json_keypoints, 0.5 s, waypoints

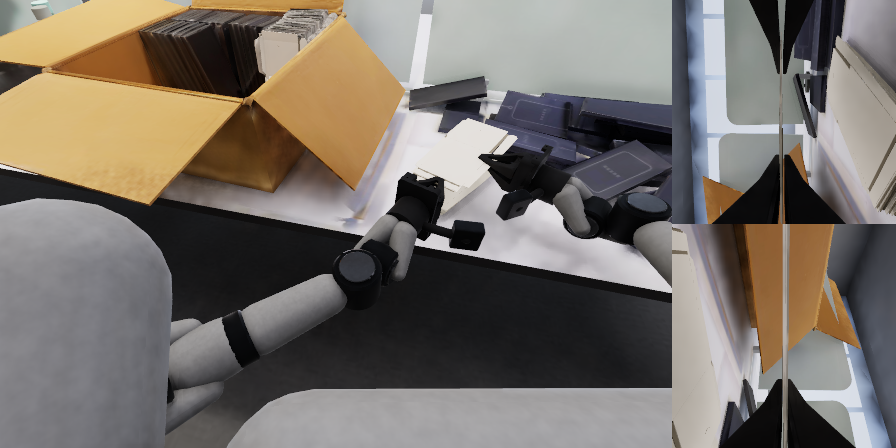R 582 -210 108, 68 74 0, 0 1 100, 2. L 515 -108 107, 80 -60 -1, -1 0 -100, 2. Base. Camera 65 61 471, 70 1 -72, 0 -100 -1
{"right": {"points": [500.2, -298.7, 108.6, 581.6, -210.5, 97.3, 581.5, -210.4, 119.5]}, "left": {"points": [419.5, -36.3, 108.3, 515.4, -108.3, 96.0, 515.6, -108.4, 118.4]}, "base": [0.0, 0.0, 0.000]}

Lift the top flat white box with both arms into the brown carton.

{"right": {"points": [501.0, -298.1, 109.4, 582.3, -209.6, 89.8, 581.9, -209.8, 131.5]}, "left": {"points": [418.8, -36.6, 108.8, 514.8, -108.6, 98.6, 514.8, -108.5, 118.6]}, "base": [0.0, 0.1, 0.001]}
